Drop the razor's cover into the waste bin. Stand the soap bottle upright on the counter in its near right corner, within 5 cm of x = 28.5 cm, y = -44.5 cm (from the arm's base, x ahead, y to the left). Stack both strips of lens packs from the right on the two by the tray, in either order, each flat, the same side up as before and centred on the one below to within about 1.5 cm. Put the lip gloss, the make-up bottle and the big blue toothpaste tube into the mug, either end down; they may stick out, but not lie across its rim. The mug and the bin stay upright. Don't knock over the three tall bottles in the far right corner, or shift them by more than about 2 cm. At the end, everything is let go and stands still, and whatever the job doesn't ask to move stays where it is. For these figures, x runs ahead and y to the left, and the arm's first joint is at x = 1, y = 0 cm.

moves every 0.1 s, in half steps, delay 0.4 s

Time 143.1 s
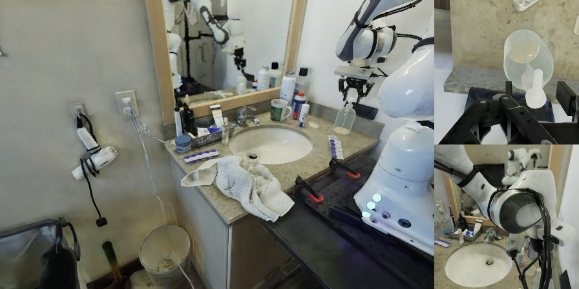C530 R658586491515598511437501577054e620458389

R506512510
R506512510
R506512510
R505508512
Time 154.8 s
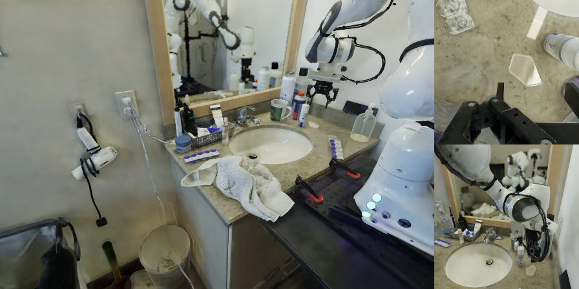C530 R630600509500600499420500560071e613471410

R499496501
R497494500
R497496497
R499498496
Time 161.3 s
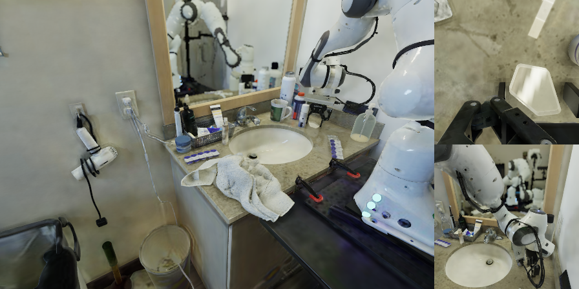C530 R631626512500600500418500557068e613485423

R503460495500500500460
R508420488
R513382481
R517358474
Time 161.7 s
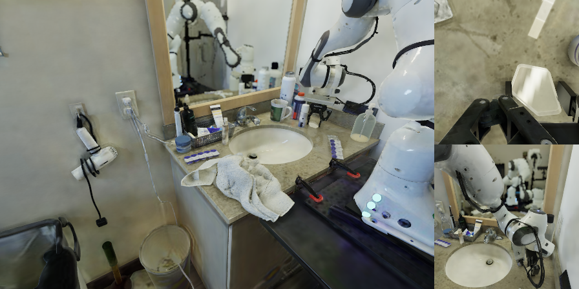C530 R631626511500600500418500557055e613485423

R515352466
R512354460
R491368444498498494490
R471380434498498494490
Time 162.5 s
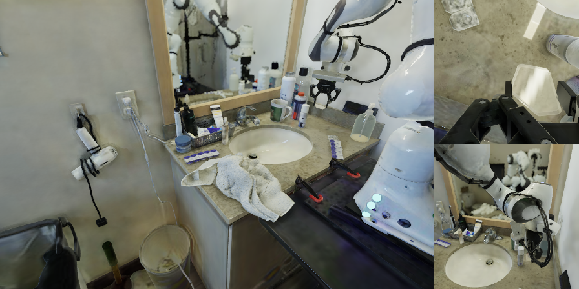C530 R631596507497600501417497556055e615469407

R458486452499502493490
R455490455502504493490
R443490454502504493490
R454490466505504493490
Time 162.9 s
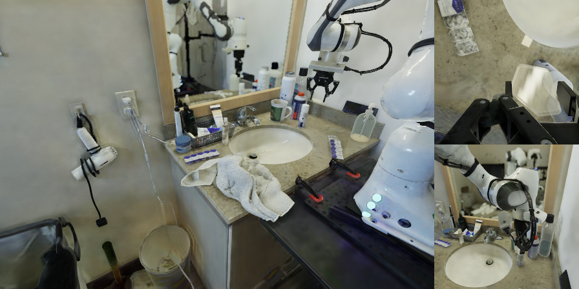C530 R620586497497600499416498555055e613461395

R450488467505502493490
R450488467507502493490
R440490462507504493490
R453490474507504493490
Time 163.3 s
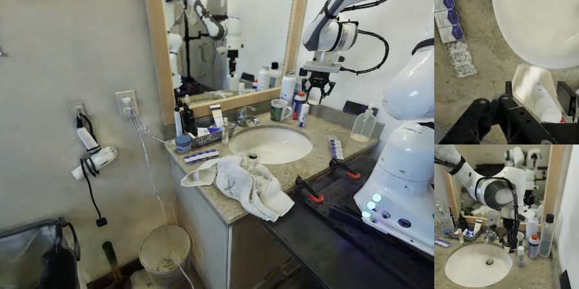C530 R611586489497600497416499554055e613458389

R449490473507504493490
R448488471509504495490
R438488466509504495490
R452488476509504495490
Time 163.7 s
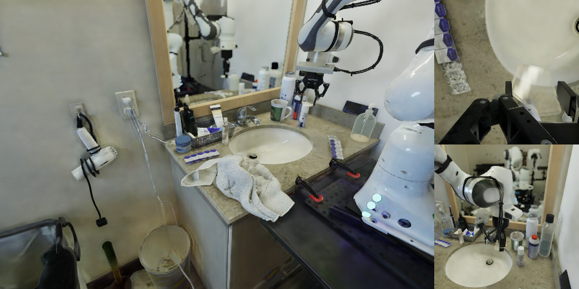C530 R603585483498600496415500553054e612456384

R448488474509502495490
R445488474507502496490
R435488469507502496490
R450490480507504496490
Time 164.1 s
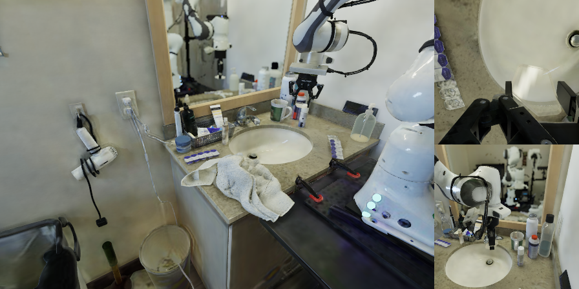C530 R592585475498600496415500553054e612455379

R446488478509504495490
R443488475509504495490
R434488470510504496490
R446488481509504498490
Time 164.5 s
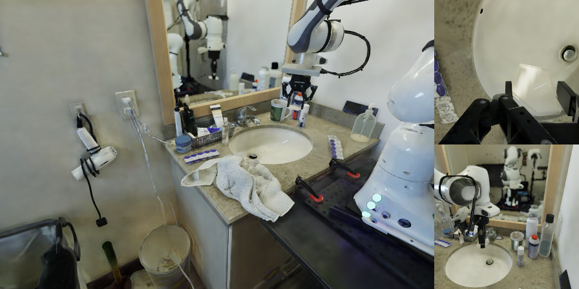C530 R583584468498600496414501551054e612454375

R443488481509504498490
R439488479509504498490
R428488473509504498490
R442490482509504498490
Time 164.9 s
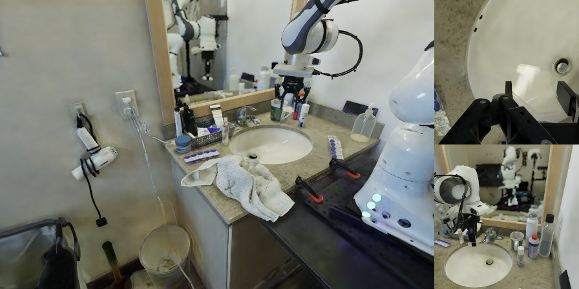C530 R574584461499600496414501551054e611453372

R437490481509504498490
R433490482509504498490
R424490477507504499490
R437490486507504499490
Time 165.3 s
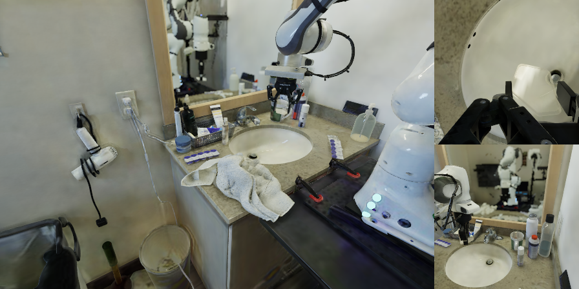C530 R565583455499600496413502550054e611453369

R431490486508504501490
R427490487508504501490
R415490482508504501490
R427490490506504500490
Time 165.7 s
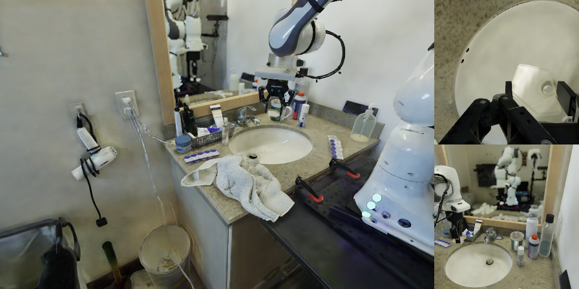C530 R555583448500600496413502549054e610453367

R421492492506504500490
R415492495506504500490
R403494490506504500490
R417498496504506502490
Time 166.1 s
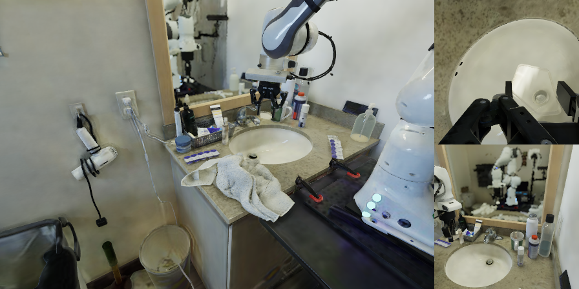C530 R546583442501600497412502548054e608453366

R412502495503506500490
R408504496503506500490
R396504493
R411504499
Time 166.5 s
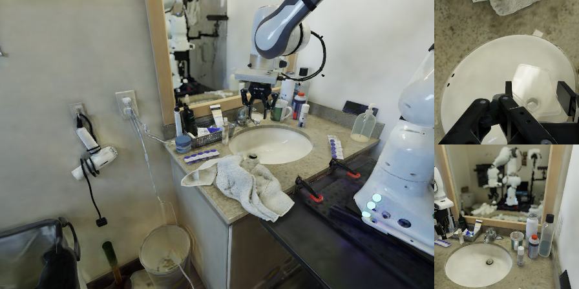C530 R537582437500600498412501547054e607453366

R406506500
R405506501
R395506496503504497490
R411506502
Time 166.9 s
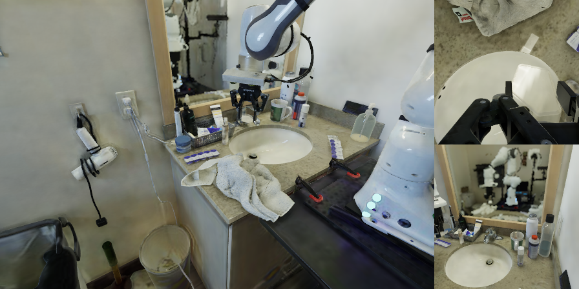C530 R526582432499600498412500547054e603453367

R408506499
R404508500
R394508498
R411508502
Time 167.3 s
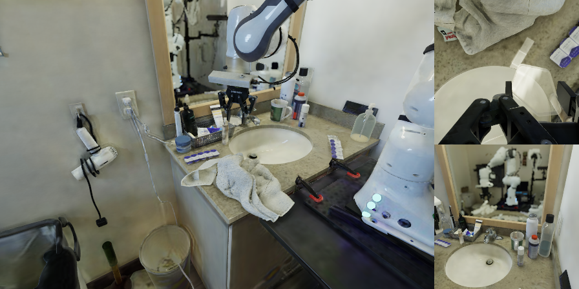C530 R515582428499600499412500547054e599455370

R406510503
R402510504503504497490
R392510502
R410510504
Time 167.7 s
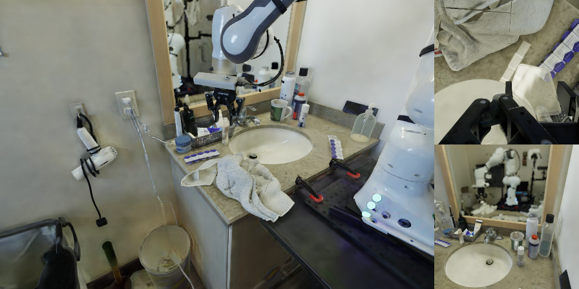C530 R504582425499600499411500546054e594456373

R405512504
R402514504
R391514503502504496490
R406514505
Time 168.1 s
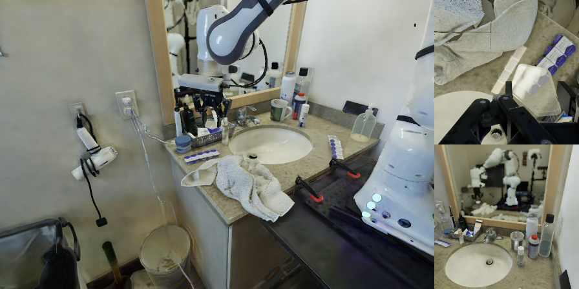C530 R493582422499600499411499546054e588459376

R403518505500506497490
R399520506503506497490
R391520503503506497490
R409518506503506497490
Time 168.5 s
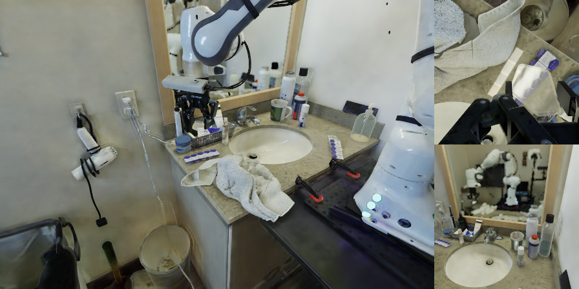C530 R482583419499600499411500545054e582463379

R406526505503506497490
R403534508503506497490
R395540508503506497490
R411538511503506497490
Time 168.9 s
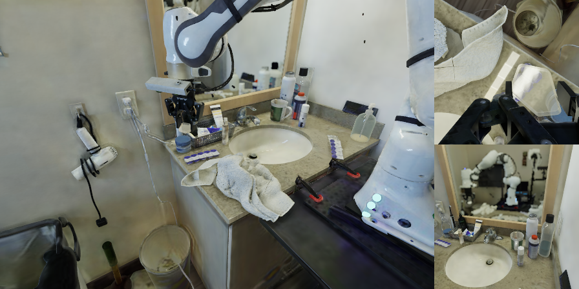C530 R472583416499600498410500544054e575467381

R413552513504508496490
R415562516506508498490
R408572517506508498490
R427562520506508498490
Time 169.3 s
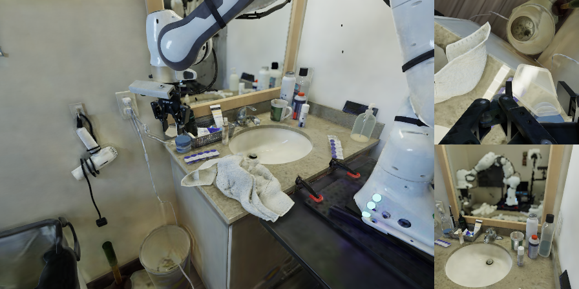C530 R460585413499600497410500543054e567474383

R433574521506508498490
R439584525507508496490
R439596527507508496490
R449582527507508496490
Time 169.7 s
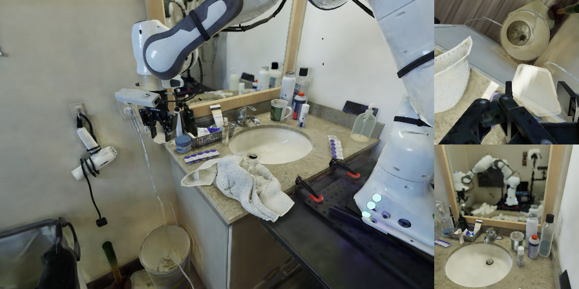C530 R450591411499600497410500543054e559482385

R454590527507508496490
R461596529507508496490
R466600530509508498490
R470588529509508498490
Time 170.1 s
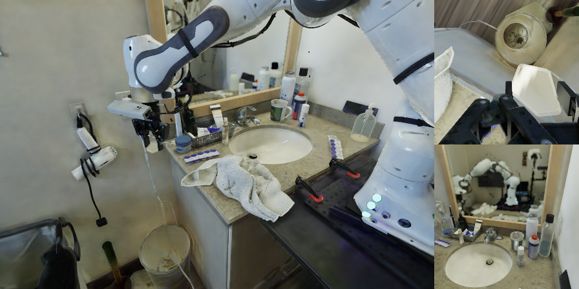C530 R443600410499600496410501543054e553491386

R470584529507508499490
R470574529508508501490
R473568529508508501490
R476564527508506501490
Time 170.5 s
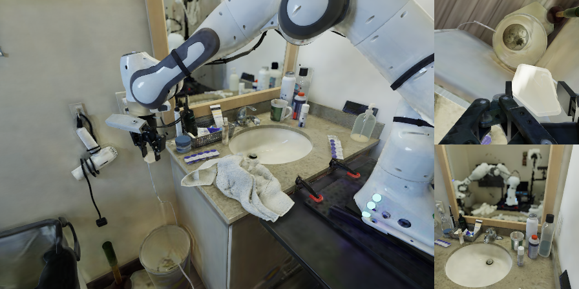C530 R439611410500600496410502543054e548500387

R478558527510506502490
R480552526510506502490
R481546527510506502490
R483544526510506502490
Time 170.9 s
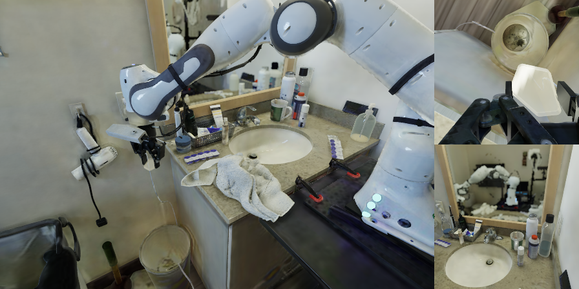C530 R437619411501600496410503543054e545507387

R483544526510506502490
R483544526510506502490
R486540526508506501490
R487534525508506501490
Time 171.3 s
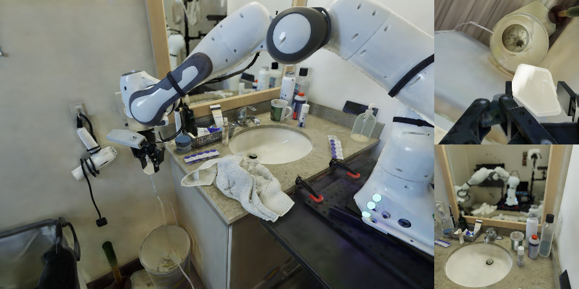C530 R436623411501600496410503544054e544511387

R490528525508506501490
R491526524508504501490
R493524522508504501490
R493524522508504501490
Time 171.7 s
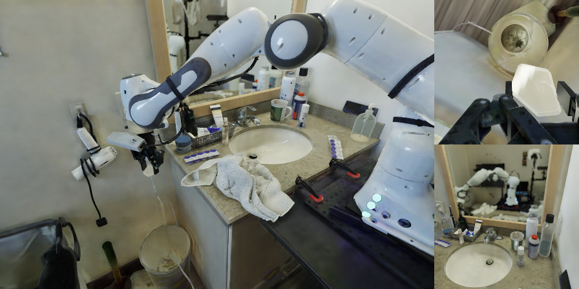C530 R435626411501600496410503544054e543514387

R495522518508504501490
R495518512506504500490
R494510505
R496502504
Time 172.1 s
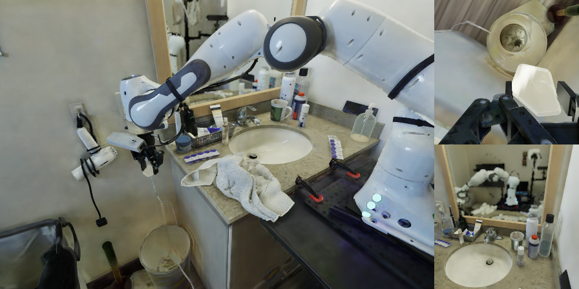C530 R435627413500600496410502544054e542516387

R499496501
R500494500
R503496500
R504498499
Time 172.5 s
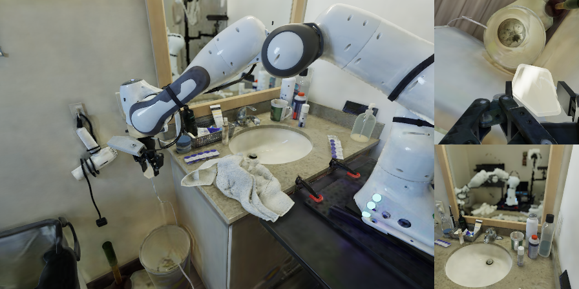C530 R434630414501600499411501545054e542518386

R504498499
R504498499
R504498499
R504498499
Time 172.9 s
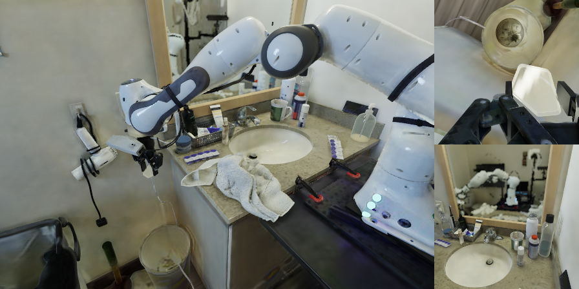C530 R434630415500600500411500546054e541519386

R504498499
R504498499
R504498499
R504498499
R504498499
R504498499
R504498499
R504498499
R504498499500500500515
R504498499500500500515
R504496499500500500515
R503496500500500500510
R503458500
R506422500
R513388502
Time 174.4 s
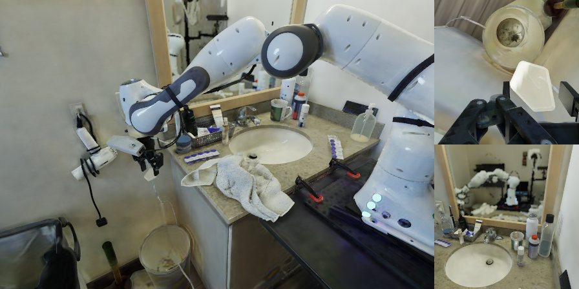C530 R434630414500600500411500546059e542519386

R523368501
R539366505
R551370506
R567384513495500497500
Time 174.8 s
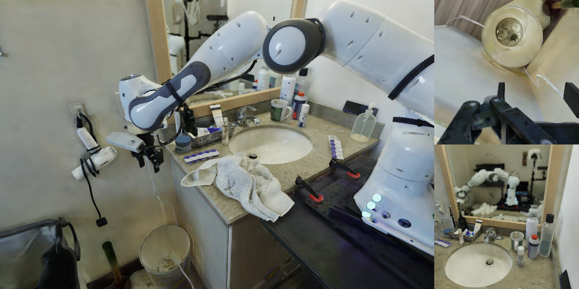C530 R434626415500600500411500546069e542516386

R578392519493498498500
R594406531493496498500
R608414541493492498500
R607434539493492498500
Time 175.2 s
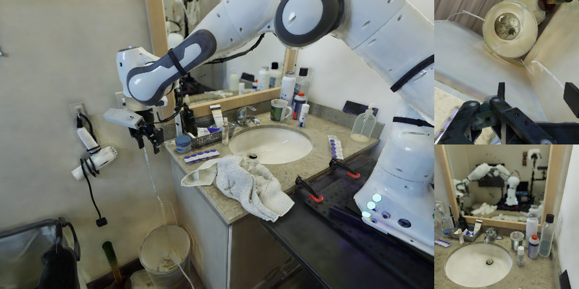C530 R437604418499600503411498546069e548500386

R598452536493492501500
R587464530494492502500
R552478513494492505500
R546484516495492507500
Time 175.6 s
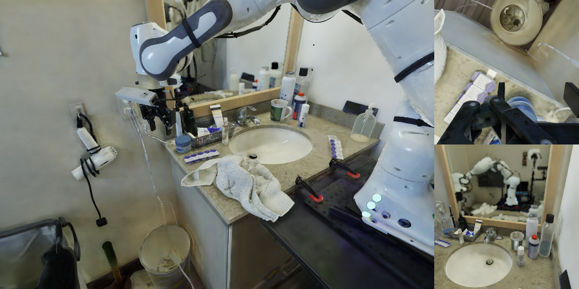C530 R450590426501600503412500547069e557486387

R544488523495492507500
R552488534495492507500
R558486545495492507500
R562484549497492508500
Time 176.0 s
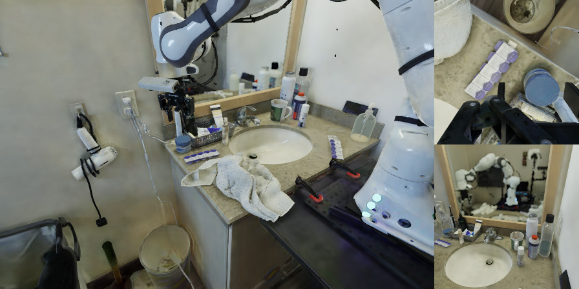C530 R465585433503600501411502546069e566477388

R561482551497492508500
R535484531499492508500
R532484530499492508500
R533484532499492508500
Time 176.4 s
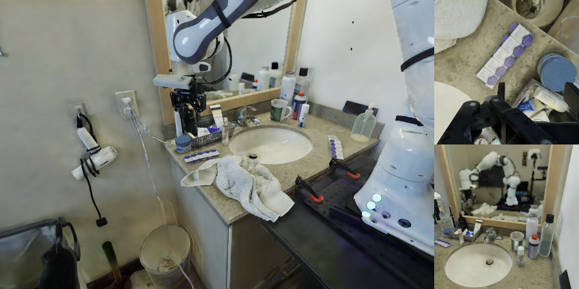C530 R474585438504600500411503545069e571473388

R543484542499492508500
R528486534498492510500
R530484540498492510500
R534484542499492508500
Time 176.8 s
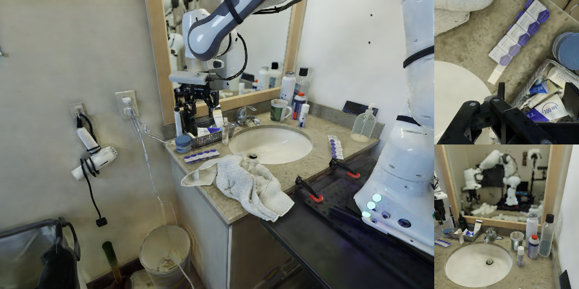C530 R486583445504600500410504543069e578469388

R537484545499492508500
R523484538499492508500
R516484534499492508500
R508484530499492508500
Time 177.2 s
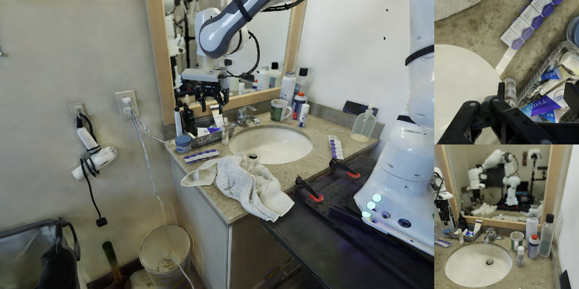C530 R495583450504600500410504543069e581466388

R504486529501492510500
R500486527501492510500
R496486525501492510500
R490486522499494508500
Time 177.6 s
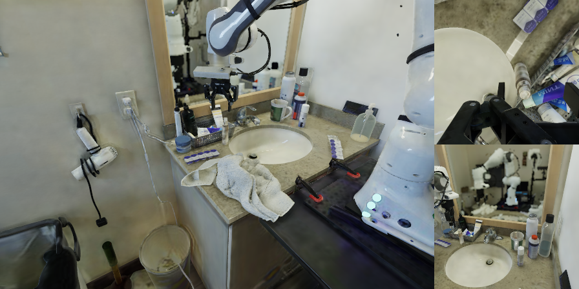C530 R505582456504600499409504542069e585464388

R486486520499494508500
R483488520499494508500
R483488520501492507500
R483488520501492507500
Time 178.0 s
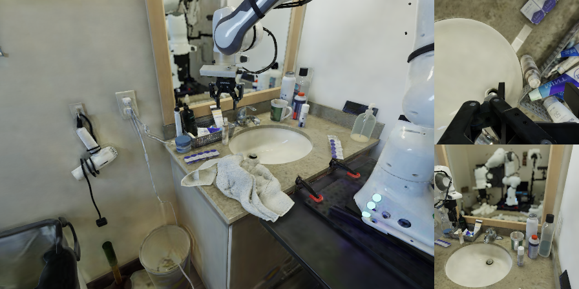C530 R509582459504600499409504541069e587463388

R481488517502494509500
R476488516502494509500
R472488514502494509500
R469488514499494508500
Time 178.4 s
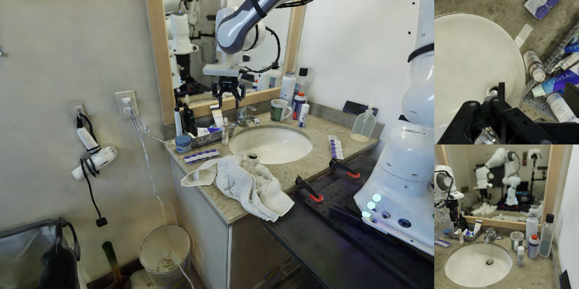C530 R512581461504600499409504541069e588463388

R468488512499494508500
R468488512499494508500
R471488512501494507500
R475492511501496504500
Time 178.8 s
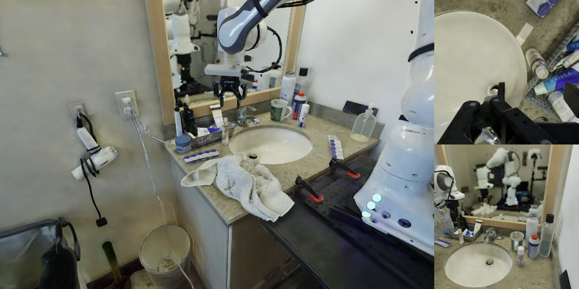C530 R513581461504600499409504541069e589463387

R483496507
R487502503
R493506501
R494510500
